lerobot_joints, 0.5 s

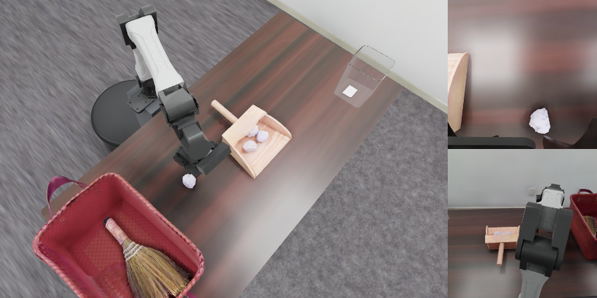R joints -20 103 85 -51 -7 -16, 357 -124 104, 36 -1 -93, -4 -100 -1, 58. Camera 676 -361 959, -30 34 -89, 74 67 1
{"j1.pos": -20.2, "j2.pos": 103.4, "j3.pos": 85.1, "j4.pos": -51.3, "j5.pos": -6.6, "j6.pos": -16.4, "grip.pos": 78}

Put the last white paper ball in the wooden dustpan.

{"j1.pos": -26.3, "j2.pos": 103.5, "j3.pos": 80.9, "j4.pos": -47.4, "j5.pos": -9.0, "j6.pos": -22.9, "grip.pos": 78}
